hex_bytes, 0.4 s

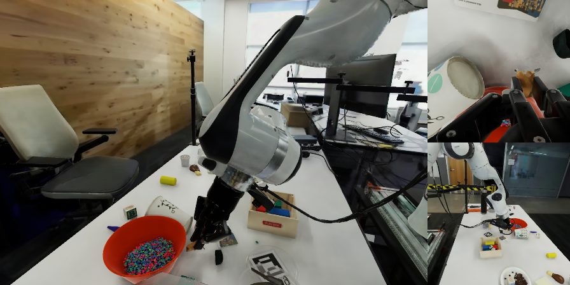R -33 386 390, -45 88 -14, 44 9 -89, 20. Camera 430, 0 33 94, 100 -1 0

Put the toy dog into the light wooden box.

9668185C66DB7DC636FFE
